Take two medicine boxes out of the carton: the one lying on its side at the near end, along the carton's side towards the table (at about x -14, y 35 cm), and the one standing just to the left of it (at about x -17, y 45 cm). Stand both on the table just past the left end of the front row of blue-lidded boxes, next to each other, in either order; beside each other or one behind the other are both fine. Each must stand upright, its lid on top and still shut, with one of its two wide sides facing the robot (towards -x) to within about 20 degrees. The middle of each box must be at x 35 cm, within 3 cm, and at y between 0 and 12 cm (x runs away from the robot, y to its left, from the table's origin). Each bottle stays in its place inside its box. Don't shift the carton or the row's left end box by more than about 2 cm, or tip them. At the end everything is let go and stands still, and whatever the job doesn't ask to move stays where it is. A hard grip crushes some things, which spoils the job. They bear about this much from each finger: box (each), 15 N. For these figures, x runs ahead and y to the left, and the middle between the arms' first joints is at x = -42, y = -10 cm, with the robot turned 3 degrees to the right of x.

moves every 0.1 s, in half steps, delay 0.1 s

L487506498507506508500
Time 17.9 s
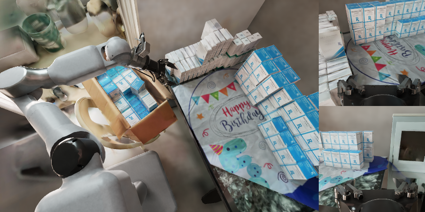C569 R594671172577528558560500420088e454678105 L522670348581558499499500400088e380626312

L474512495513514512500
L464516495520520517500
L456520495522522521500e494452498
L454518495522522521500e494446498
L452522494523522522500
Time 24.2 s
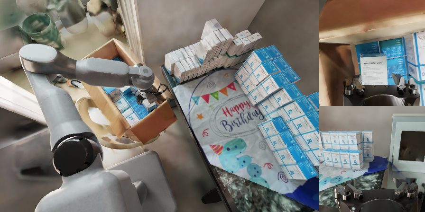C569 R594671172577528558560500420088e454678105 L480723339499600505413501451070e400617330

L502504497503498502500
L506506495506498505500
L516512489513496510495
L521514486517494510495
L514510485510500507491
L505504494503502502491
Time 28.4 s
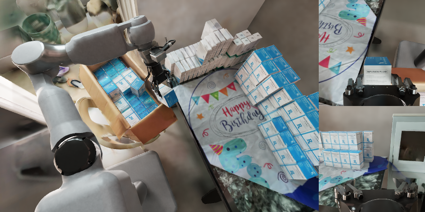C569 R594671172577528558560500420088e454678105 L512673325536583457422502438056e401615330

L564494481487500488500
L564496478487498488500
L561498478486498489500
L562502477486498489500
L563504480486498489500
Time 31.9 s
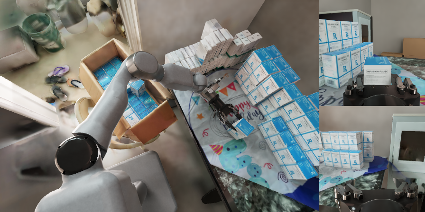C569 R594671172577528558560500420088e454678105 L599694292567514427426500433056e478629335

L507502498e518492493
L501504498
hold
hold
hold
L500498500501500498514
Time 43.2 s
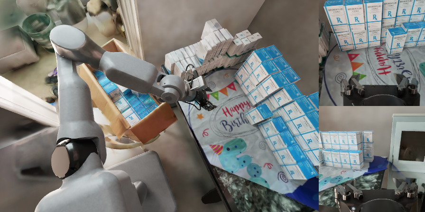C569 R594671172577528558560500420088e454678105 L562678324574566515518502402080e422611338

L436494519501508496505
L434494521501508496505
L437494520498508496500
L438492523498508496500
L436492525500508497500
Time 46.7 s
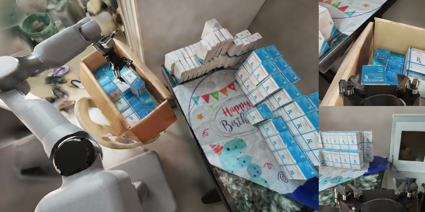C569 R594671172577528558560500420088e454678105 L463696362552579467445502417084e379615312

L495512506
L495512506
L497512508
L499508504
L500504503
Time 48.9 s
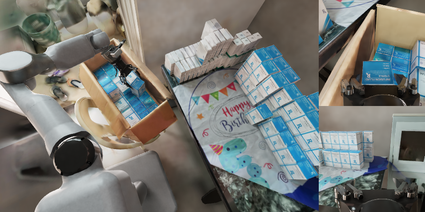C569 R594671172577528558560500420088e454678105 L468712360551579467444502417079e384615317

L499508494498500499495
L497502498500500500491
L497502500499500502491
L497502500499500502491
L497502500500500500491e497508498
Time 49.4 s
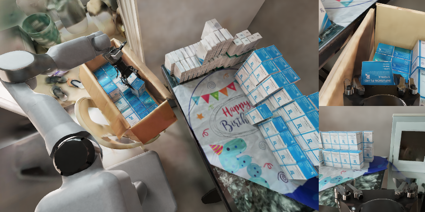C569 R594671172577528558560500420088e454678105 L468712360552579466444502417068e385615318

L497502498500500500491e495508496
L497500498500500500495
L498500499499500502495
L498484496499500502495
L500468493500500500506
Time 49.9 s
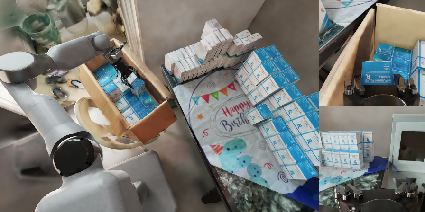C569 R594671172577528558560500420088e454678105 L467712359551579466444500417068e383615316

L506444492
L507428488
L507408490501492498500
L506396495501486498500
L513392492502484497500
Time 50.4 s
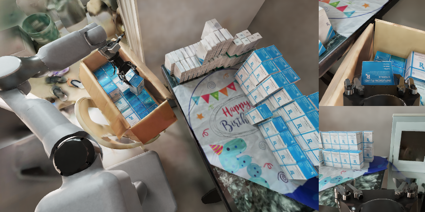C569 R594671172577528558560500420088e454678105 L468694357552579469449500414068e378615310

L523392490502482497500
L538398476501482498500
L550404467503484500500
L534444475504492498500
L512478491
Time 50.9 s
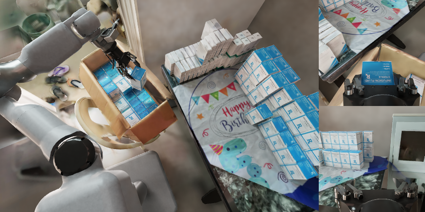C569 R594671172577528558560500420088e454678105 L476672352557579478462501408068e373614304

hold
hold
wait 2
L519496494500494497500
L537496488499488494500
L554496475500484493500
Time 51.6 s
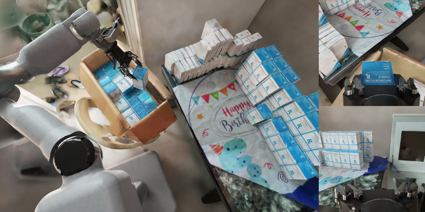C569 R594671172577528558560500420088e454678105 L479671351559578481467502406068e372615302

L559496472500480493500
L565494466499482492500
L565494466499482492500
L565496466499480492500e498494496
L565494466499480492500e500486500
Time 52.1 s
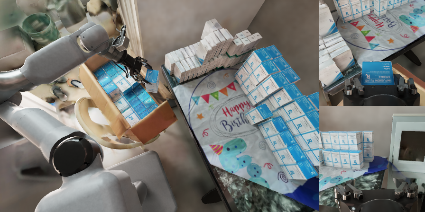C569 R594671172577528558560500420088e454678105 L496669345568573494487503401068e371618301

L560500467499482494500
L564496468500482493500
L566496465500482493500e513484520
L568496463499484494500e518466526
L565502466500486497500
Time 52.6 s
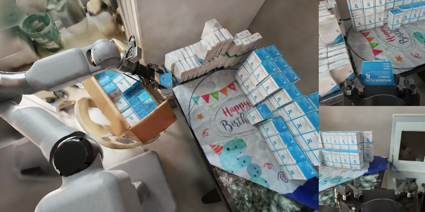C569 R594671172577528558560500420088e454678105 L512668339572569507508503400068e374617304

L566502469501486496500
L567502470501486496500
L570502470498488496500e550490557
L572502471498490499500e560488563
L568506476500490500500
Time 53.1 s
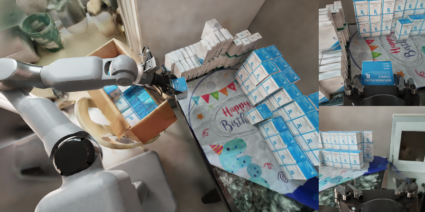C569 R594671172577528558560500420088e454678105 L528669334572567518522502403068e384615317

L570504477498492499500
L568506479498494499500
L569508484500494500500
L570512487499494502500
L570512487498494503500
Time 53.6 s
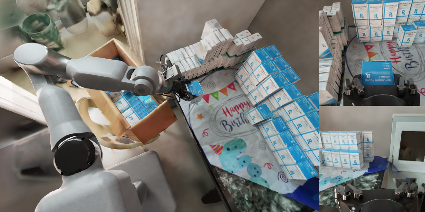C569 R594671172577528558560500420088e454678105 L545671330571567523530501405068e404616331

L570512490499494504500
L572512491499496504500
L570512493498498503500
L571510495498496503500
L571512495499496504500e591488518
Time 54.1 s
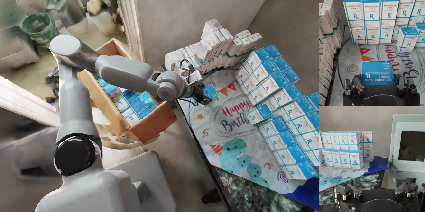C569 R594671172577528558560500420088e454678105 L562674328566571525534501406068e427617340

L572510494499496504500e592482514
L568510499499496504500
L571508498499496504500
L570512497499494504500
L571510495499494502500
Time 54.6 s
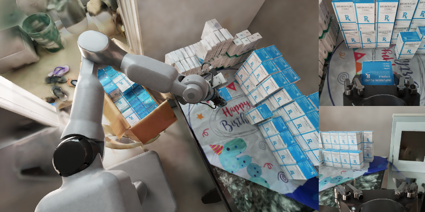C569 R594671172577528558560500420088e454678105 L579677326562574526537501407068e449615342

L569512494499496504500
L568514496499496504500e582480487
L571514498499496504500e580476483
L571512505
L571510508499496502500
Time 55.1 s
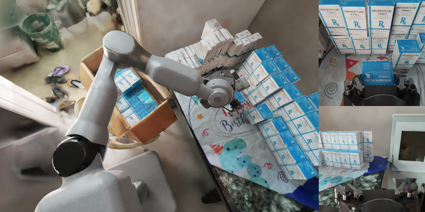C569 R594671172577528558560500420088e454678105 L597681325559576527540501408068e468613339

L569512514
L568514516
L562514521e556484475
L554514521e550480477
L542506521
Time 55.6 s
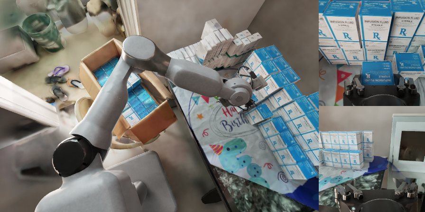C569 R594671172577528558560500420088e454678105 L612685328558577527541501409068e482612334

L532506517
L527510510
L521514508e525488486
L518512506e522484487
L514504508
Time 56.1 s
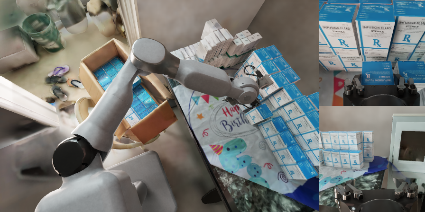C569 R594671172577528558560500420088e454678105 L618687330558577527541501409068e488610331

L511506506
L509510502
L507514500e513490492
L506514499e513488490
L503504502
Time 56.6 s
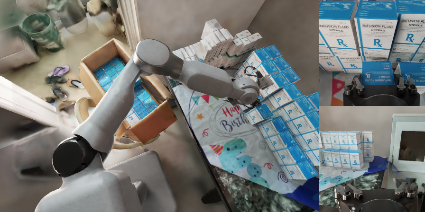C569 R594671172577528558560500420088e454678105 L619690331558577527541501409068e490609329

L504498501
L506496499
L506496499
L504496498
L504496498
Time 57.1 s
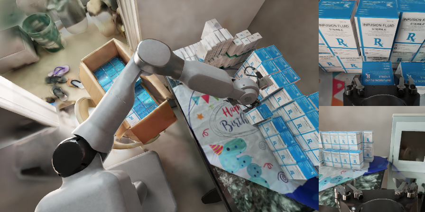C569 R594671172577528558560500420088e454678105 L620690331558577527541501409068e491608329

hold
hold
hold
hold
L500500500500500500514
L500500500500500500509
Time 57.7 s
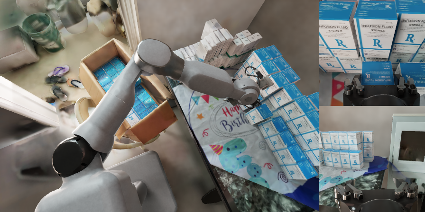C569 R594671172577528558560500420088e454678105 L620690331558576527541501409071e491608329

L500502500502500501505
hold
hold
L496502502
L485488496
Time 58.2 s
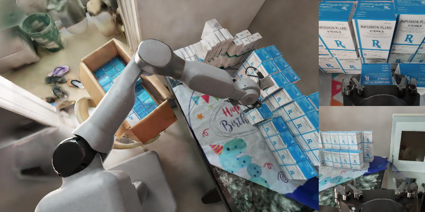C569 R594671172577528558560500420088e454678105 L620690331558576528541502409077e490607329

L476472492
L465450484
L456436475
L445418466
L439410464e442444514
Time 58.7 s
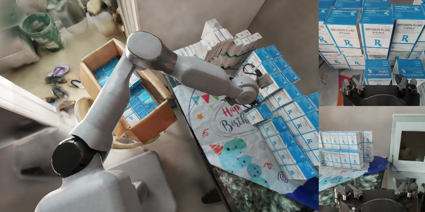C569 R594671172577528558560500420088e454678105 L610678327557577529542502409077e484602332

L465442476e465458506
L489478492
L494504501
hold
hold
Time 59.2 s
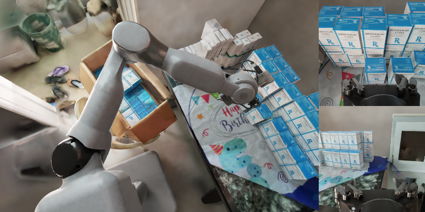C569 R594671172577528558560500420088e454678105 L606671324558576528541502409077e478597333

hold
hold
hold
hold
hold
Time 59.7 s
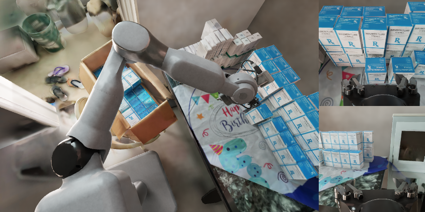C569 R594671172577528558560500420088e454678105 L605671324558576528541502409077e478597333

hold
hold
hold
hold
hold
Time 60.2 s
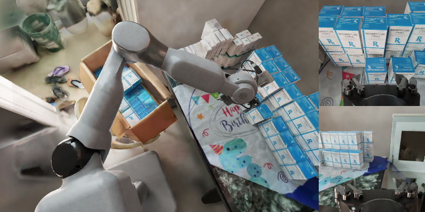C569 R594671172577528558560500420088e454678105 L605671324558577528541502409077e478597333

done
